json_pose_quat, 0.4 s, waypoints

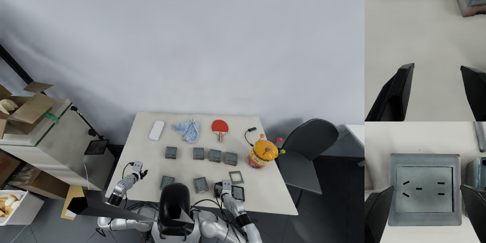R 190 -271 62, 58 -2 -81, -5 -100 -1, 67. L 280 249 111, 71 -20 -67, -27 -96 0, 48. Camera -80 -26 1033, 65 3 -76, 5 -100 0
{"right": {"position": [0.190, -0.271, 0.062], "rotation": [0.005, 0.952, -0.026, 0.306], "gripper": 0.067}, "left": {"position": [0.280, 0.249, 0.111], "rotation": [0.057, 0.906, -0.125, 0.400], "gripper": 0.048}}

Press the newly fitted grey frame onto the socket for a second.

{"right": {"position": [0.190, -0.267, 0.046], "rotation": [0.003, 0.952, -0.025, 0.304], "gripper": 0.068}}
